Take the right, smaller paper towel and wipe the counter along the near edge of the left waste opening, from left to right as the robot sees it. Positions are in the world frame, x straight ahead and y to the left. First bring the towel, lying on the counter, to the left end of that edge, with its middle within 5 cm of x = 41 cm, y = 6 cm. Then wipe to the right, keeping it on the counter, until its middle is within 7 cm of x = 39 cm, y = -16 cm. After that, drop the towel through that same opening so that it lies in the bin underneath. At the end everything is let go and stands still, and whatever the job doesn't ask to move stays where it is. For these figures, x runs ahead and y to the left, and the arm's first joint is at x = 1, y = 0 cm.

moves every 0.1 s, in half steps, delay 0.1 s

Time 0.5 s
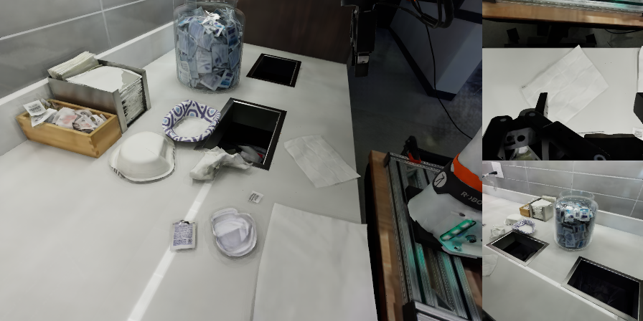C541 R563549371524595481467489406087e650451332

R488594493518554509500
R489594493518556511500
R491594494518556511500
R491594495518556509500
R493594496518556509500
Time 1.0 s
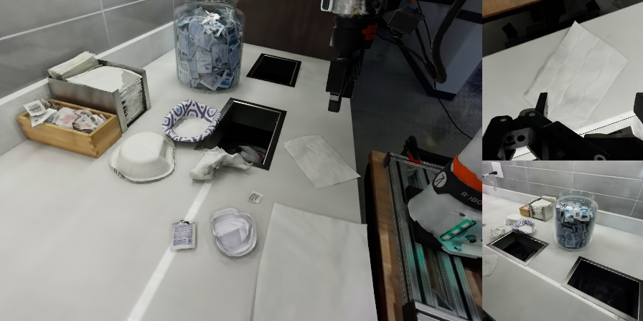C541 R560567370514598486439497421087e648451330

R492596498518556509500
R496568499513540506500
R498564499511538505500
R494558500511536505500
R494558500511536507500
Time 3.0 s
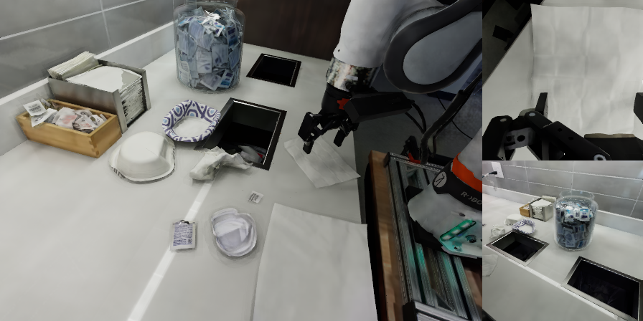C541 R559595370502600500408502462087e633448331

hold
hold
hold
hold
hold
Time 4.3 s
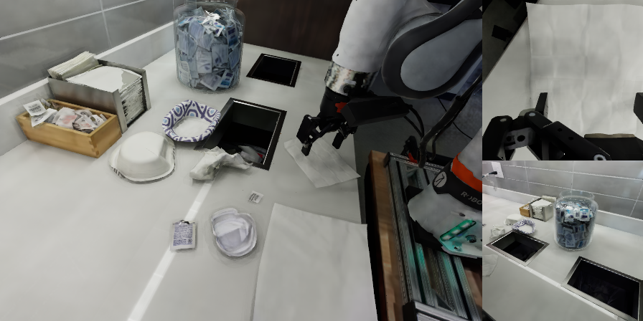C541 R559597370502600501407502463087e630448333

R498518499
R498520499
R498518499
R499518502
R499518502
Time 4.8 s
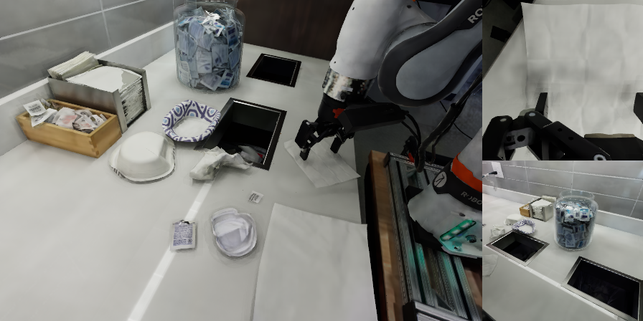C541 R559600369502600501407502463087e626448335

R499518502
R499518502
R499520502
R499518502
R500500500500500500500
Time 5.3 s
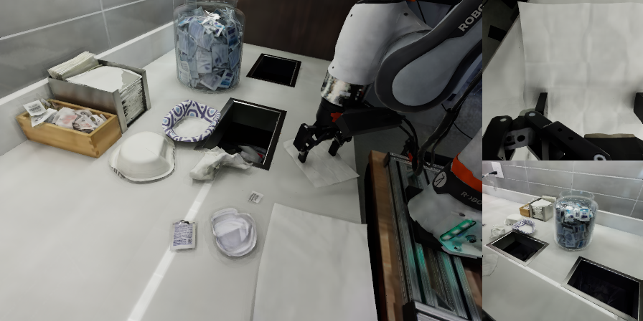C541 R558603370501600501407501464088e623448337

R500500500
hold
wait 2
R500500500500500500460
R500502500500500500460
R502504499500500500460
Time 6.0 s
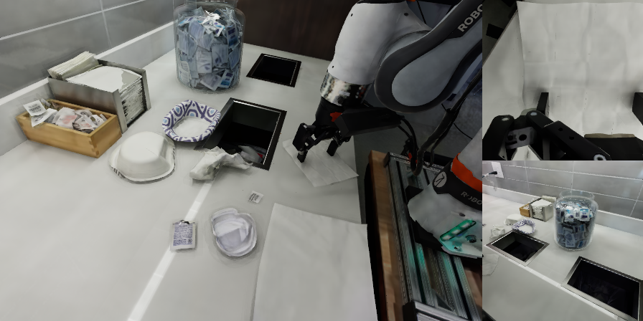C541 R557602370500600502407500464081e623448337

R510510494499500498460
R515510492497500495460e497500503
R520514489496500493460
R520518487496500493460e490500508
R523520485494500492462
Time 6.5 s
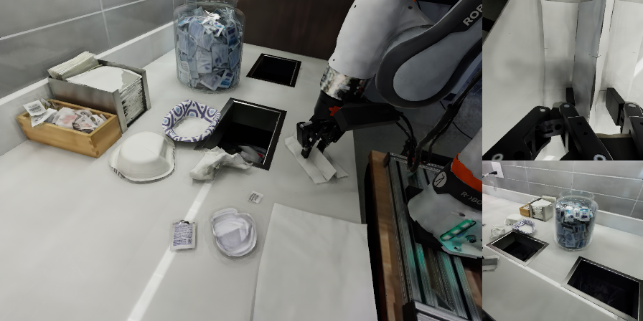C541 R555599372497600504407498464033e625448335

R523518483494498490471
R522518481494498490481
R512518478494506490490
R503518474494512492500
R486518467494526492500
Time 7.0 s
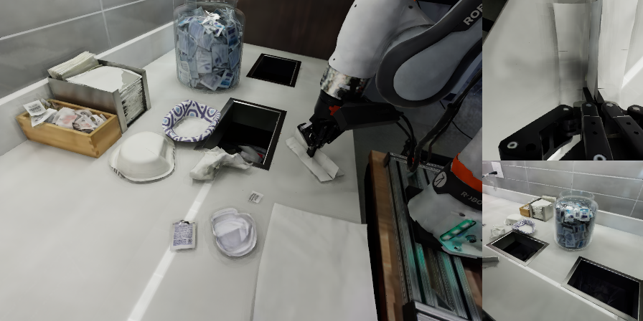C541 R555599372497600504406498466004e625448335

R471520463494536492500
R459520460492542492496
R453522460492544492496
R450524462492546492496
R450526464492546492496
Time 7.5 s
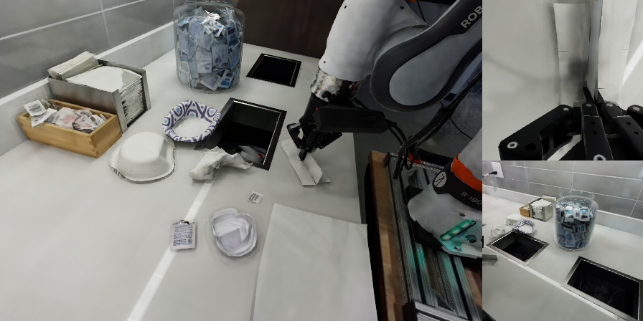C541 R548599367497600504401497489004e621448336

R467524470492532492496
R472526474492528490496
R480528476492526490496
R480526476492524490496
R485526477492518490496
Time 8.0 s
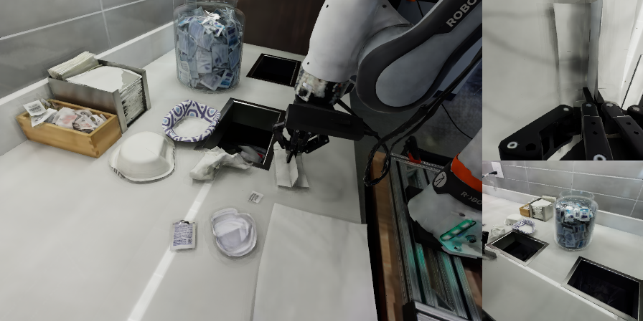C541 R539599364496600503401496512003e616449337

R487520478494514490496
R491520479494514490496
R493518480494514490496
R493518481495512488496
R491516481496512491496
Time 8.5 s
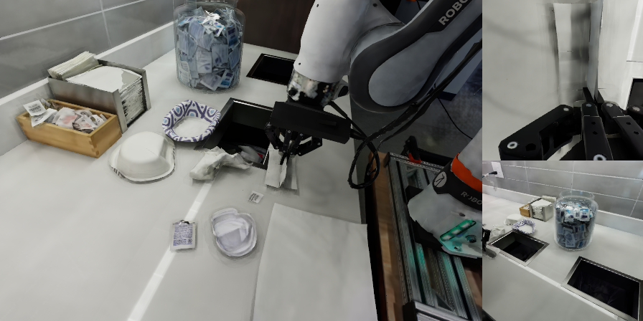C541 R536599362496600501403496524003e613449339

R492516483496508491496
R492516485496504493496
R499516489496500493496
R504516493498500491496
R506516491498498491496
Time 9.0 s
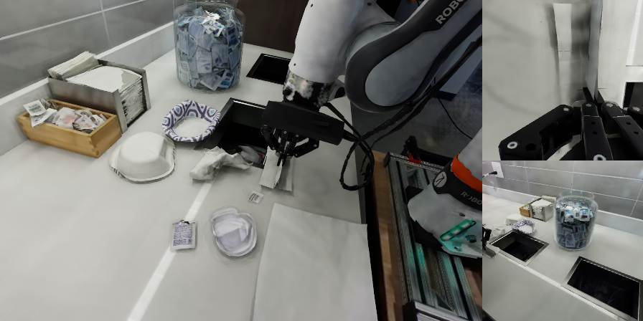C541 R534599361497600501404497529003e612449339

R500500500500500500496
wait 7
R508500523
R517500544
R528500572
R538500591501498498496
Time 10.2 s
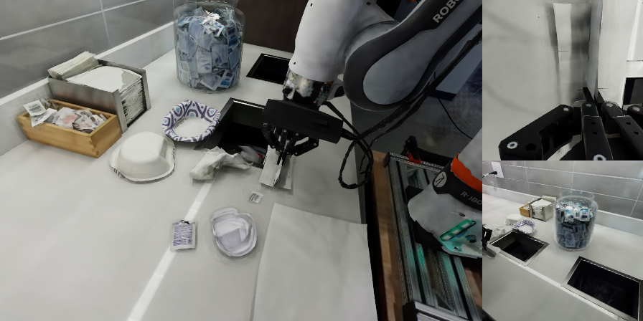C541 R534599363497600501405496530003e612449340

R535502578
R538502576
R538502576499494496496
R532502565499494496496
R534502573499494496496
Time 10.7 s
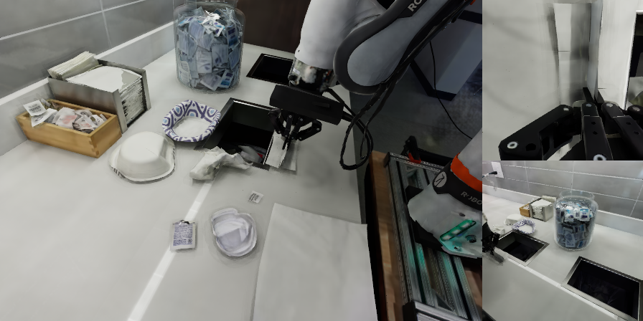C541 R540599378497600501405496531003e613449343

R535502578499494496496
R529502568499494496496
R529502576500492494496
R532502581498492493496
R527502571498492493496
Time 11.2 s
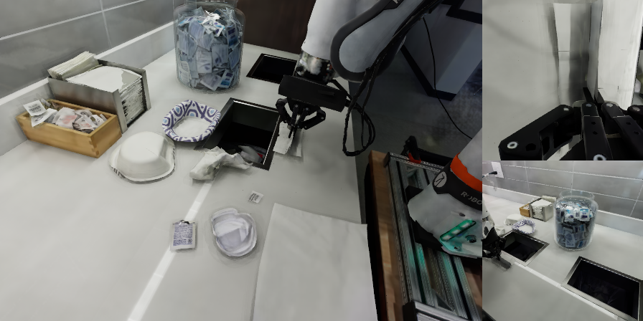C541 R545599391497600501405496531003e613450346

R531502577498492493496
R534502582498492491496
R531502570498492491496
R528502565498494491496
R526502559496494493496
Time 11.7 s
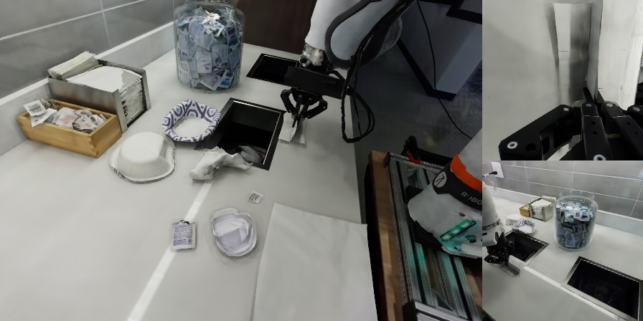C541 R550599404497600502405497531003e613450350

R512466539496494493496
R501428521498492493496
R473402499498494493496
R451386483499494496496
R432404467501494496496
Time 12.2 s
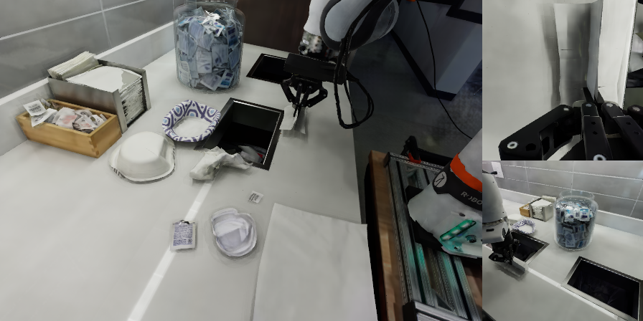C541 R550593410499600500404499530003e614450350

R420428458
R430456461
R429476462
R426488466497502495496
R429496471497502495496
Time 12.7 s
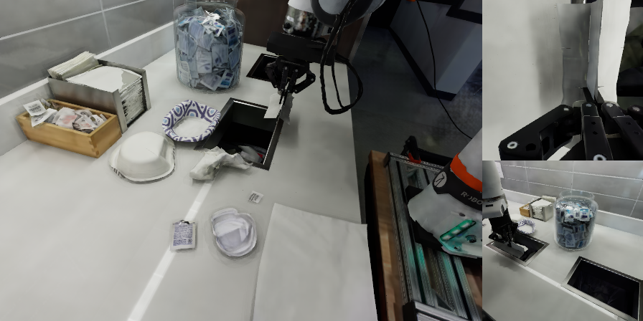C541 R536582403498600502404497527003e615449345

R425510472497502495496
R428520475498502493496
R431524479498502493496
R451518491500502494496
R463524498502500494496
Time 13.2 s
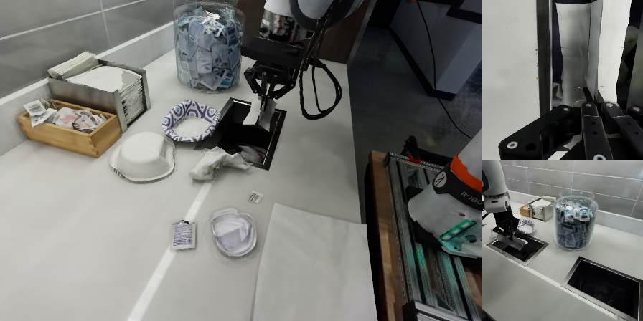C541 R523585396498600499404498528003e609451349

R474526503502500494496
R478528505
R478526505
R478522505
R480518505
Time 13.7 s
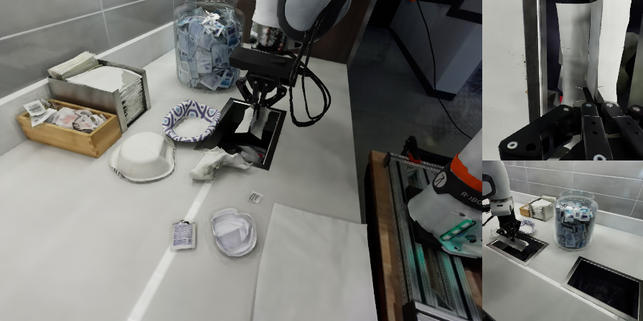C541 R519590395500600498404500528003e604453353

R480514505
R482512506
R482512506
R484508506
R486504507
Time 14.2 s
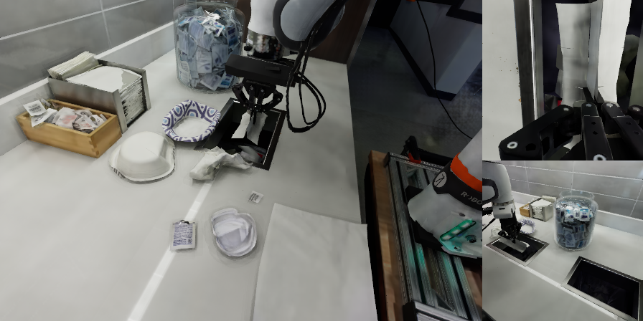C541 R518594395500600498404501528003e601454355

R488500507
R490496508506500500496
R492494508506500500496
R492496506
R497498505
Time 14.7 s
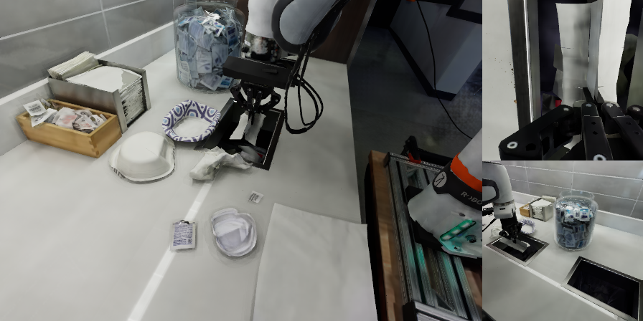C541 R517594395500600499404500528003e600455356

R498500506
R501500504
hold
hold
hold
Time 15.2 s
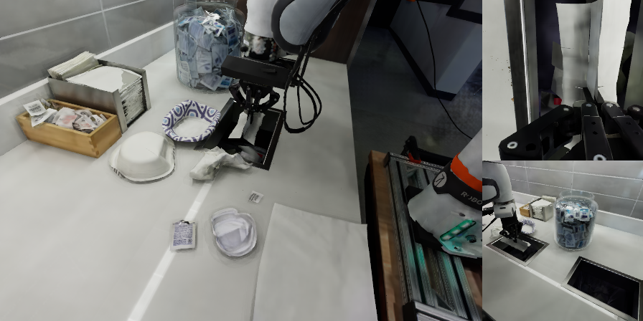C541 R516594396500600500404500528003e600455356

hold
hold
R500498500500500500540
R502498501500500500540
R502496501500500500540
R502494501500500500540
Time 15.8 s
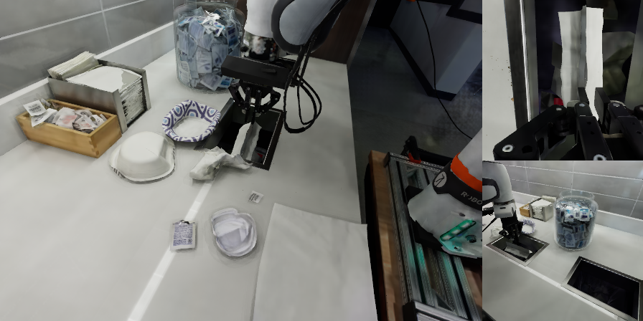C541 R516594396500600500404500528018e600455356

R500468500500500500540
R501444498500500500540
R509404496499500498540
R520372489499500498538
R534352480497500497529
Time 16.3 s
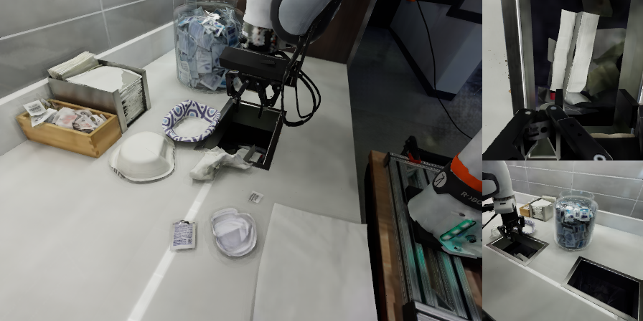C541 R515588397500600502404499529063e603454354

R547346471496498499520
R554366467494496498512
R557388465494494498500
R547432471494494498500
R538466475494496498500
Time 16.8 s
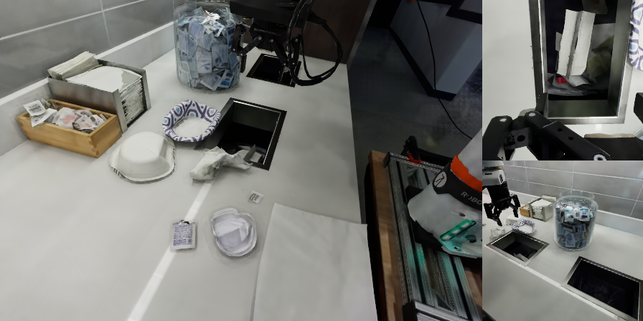C541 R519563396500600503405499530088e615449342

R528492479492496498500
R522502479492496498500
R520502480492496498500
R517500482492496498500
R514498485494496498500
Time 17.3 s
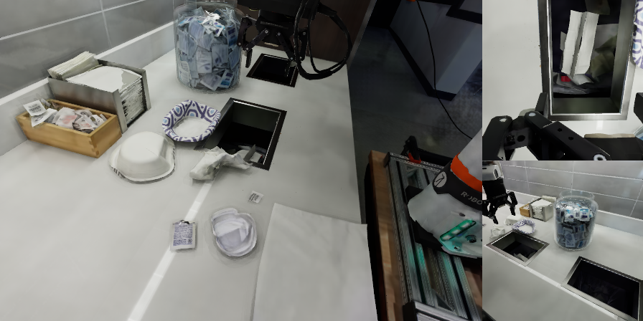C541 R522561394500600502404500529088e619448339

R511496490
R507496496
R504496499
hold
hold
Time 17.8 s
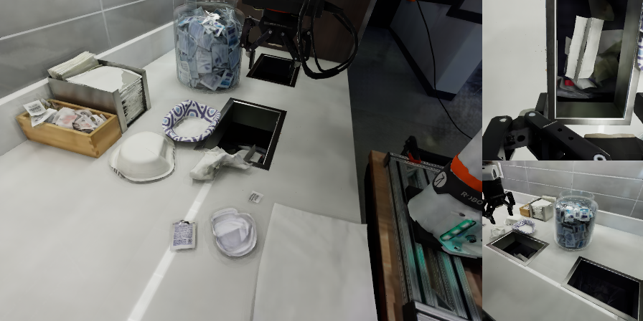C541 R523561393501600500404501528088e620448338

hold
hold
hold
hold
hold
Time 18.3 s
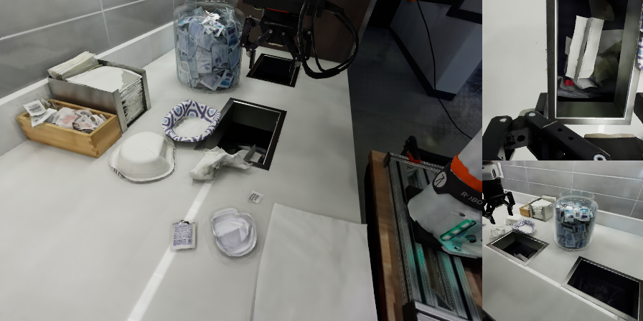C541 R523560393501600500404500528088e620448338

hold
hold
hold
hold
hold
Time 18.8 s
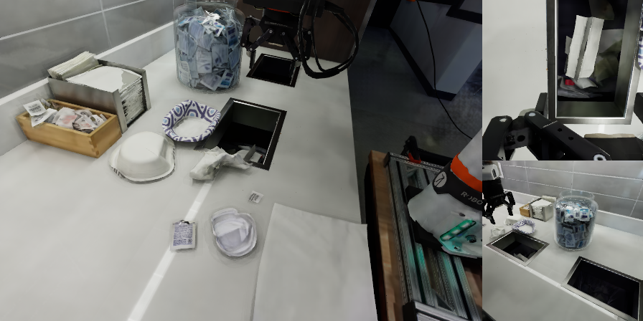C541 R523560393501600500404500528088e620448338

hold
hold
hold
hold
hold
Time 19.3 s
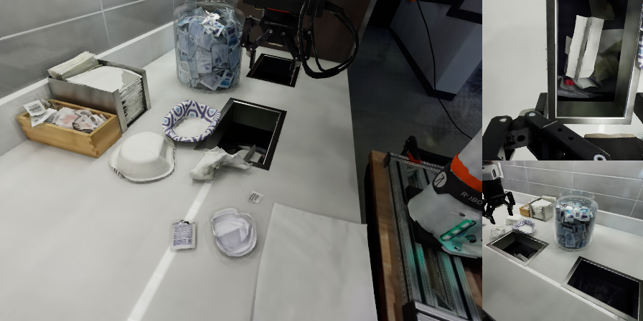C541 R523561393501600500404501528088e620448338

done
